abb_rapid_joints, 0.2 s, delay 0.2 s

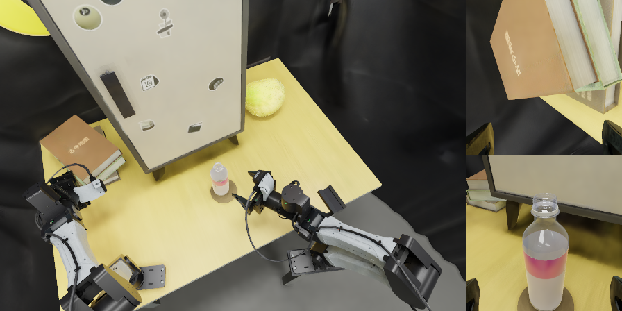R joints 43 52 13 28 -7 -1, 222 -73 176, 63 76 -18, 77 -64 0, 91. L joints 39 58 38 -15 20 103, 285 469 178, 81 23 -54, -52 -14 -84, 75. Camera -122 -19 971, 50 -3 -87, -10 -100 -2
T_ROB_R: MoveAbsJ [42.9,52.2,13.4,28.3,-7.1,-1.4], vmax, fine, tool0;
T_ROB_R: g_MoveTo 90.5;
T_ROB_L: MoveAbsJ [39.2,58.3,37.6,-14.6,19.7,103.4], vmax, fine, tool0;
T_ROB_L: g_MoveTo 74.9;

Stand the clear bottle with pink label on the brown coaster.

T_ROB_R: MoveAbsJ [43.0,54.0,13.6,24.9,-6.5,-1.4], vmax, fine, tool0;
T_ROB_R: g_MoveTo 91.7;
T_ROB_L: g_MoveTo 73.6;
